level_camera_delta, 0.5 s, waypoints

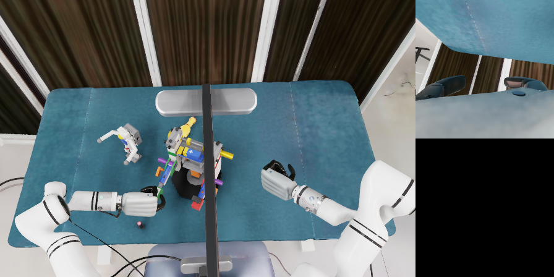R 224 980 452, 29 60 74, -95 24 19, 50, tips -12 92 128, -26 131 150, -24 69 86, -40 74 74, -55 78 62. L -181 1077 396, 32 69 65, 91 -3 -41, 27, tips -12 95 120, 3 121 150, 10 72 83, 28 75 80, 45 79 71. Camera 1238, -1 87 49, 100 1 0

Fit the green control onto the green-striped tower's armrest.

R499501500500500500505t500501498i500499500 L509500516501500500473t500500500i500500500
